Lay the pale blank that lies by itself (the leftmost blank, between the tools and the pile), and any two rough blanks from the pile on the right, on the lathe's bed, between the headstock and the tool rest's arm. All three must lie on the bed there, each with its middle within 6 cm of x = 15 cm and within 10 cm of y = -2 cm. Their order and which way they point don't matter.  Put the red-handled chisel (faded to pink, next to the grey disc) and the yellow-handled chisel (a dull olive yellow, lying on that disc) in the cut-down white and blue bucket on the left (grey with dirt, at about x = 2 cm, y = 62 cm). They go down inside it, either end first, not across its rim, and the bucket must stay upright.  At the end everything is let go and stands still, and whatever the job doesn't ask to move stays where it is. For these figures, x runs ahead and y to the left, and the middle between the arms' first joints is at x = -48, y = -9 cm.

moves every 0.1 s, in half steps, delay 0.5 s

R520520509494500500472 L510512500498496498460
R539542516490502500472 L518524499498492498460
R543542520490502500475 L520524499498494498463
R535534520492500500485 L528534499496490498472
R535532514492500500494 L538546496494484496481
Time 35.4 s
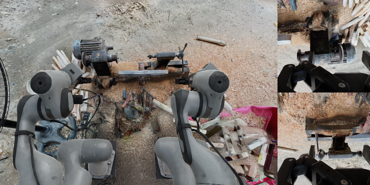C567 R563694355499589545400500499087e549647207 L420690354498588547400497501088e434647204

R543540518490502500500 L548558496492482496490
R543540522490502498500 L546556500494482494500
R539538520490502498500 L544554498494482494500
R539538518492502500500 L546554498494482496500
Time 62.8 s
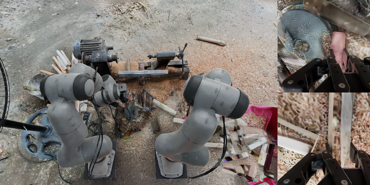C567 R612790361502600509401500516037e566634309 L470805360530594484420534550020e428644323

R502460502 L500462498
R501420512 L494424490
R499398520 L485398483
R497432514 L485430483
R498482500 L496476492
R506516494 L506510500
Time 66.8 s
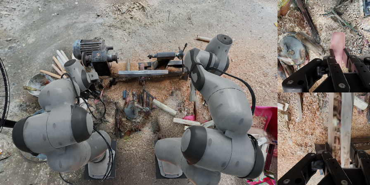C567 R581720376492600502401492510037e556620263 L425759354520596479410526535020e436621278

R440494541496498504490 L446490511496496504490
R440496541 L445490513496496504490
R442500541496498502490 L445494513496496504490
R442500541496500502490 L445496515496496504490
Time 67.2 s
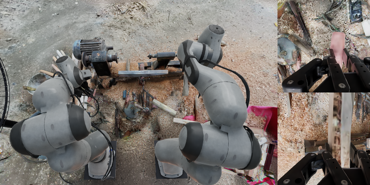C567 R569715383490599500401490508037e555620268 L414755355517596477408524531020e434621278

R440500543496500504490 L447498515496496504490
R440500543 L447498517496496504490
R440500541498498502490 L445500517496496504490
R438498539498498502490 L445500517496496504490
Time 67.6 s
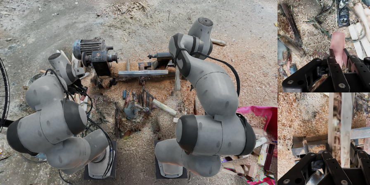C567 R557714391488599498401488507037e553621275 L403753357515596476406521528020e430622281

R440498541496500504490 L447502517496496504490
R440500543 L447502519496496504490
R440500543496498504490 L445502519496496504490
R440500541 L445502519
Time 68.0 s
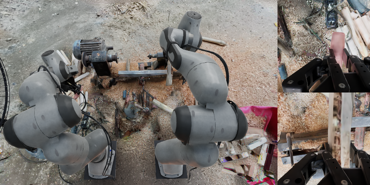C567 R545715399486599496401487506037e551622284 L392753360512596474405519524020e425623285

R440500541496498504490 L445502517496496502490
R440500541 L447502517496496504490
R438498541496500504490 L445502519496496504490
R440498541 L447502519496496504490
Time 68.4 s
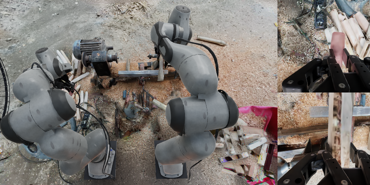C567 R533714407484599495401485506037e548624293 L380753363510596473404516521020e419625290

R440498543496498504490 L445500517496496504490
R440500543 L445500517496496504490
R438500543 L447502519496496504490
R438500541496500502490 L445502519496496504490
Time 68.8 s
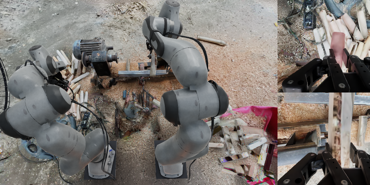C567 R520715415482598493402483504037e544628302 L369754366508595471403514518020e413629295

R440498539496498504490 L445502519496496504490
R442500543496498504490 L445500517496496504490e482526533
R440502543 L445502517496496504490e482528533
R436500539496500502490 L449504521
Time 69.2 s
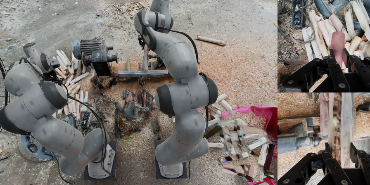C567 R508715423481598491402481503037e540634311 L358754370506595470402511515020e408632299

R438510537496498504490 L447502521496496502490
R444520537 L439500517496496504490
R450526533 L445500519496496504490
R451538522498500502490 L447502519496496504490
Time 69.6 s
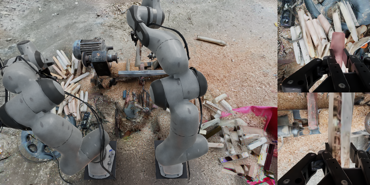C567 R496715431479597489402479502037e536642321 L346754373504595468401508511020e403637304

R457548514 L443502519496496504490
R467554512 L447502519496496504490
R472558507 L449502519
R478558501 L449500517496498502490
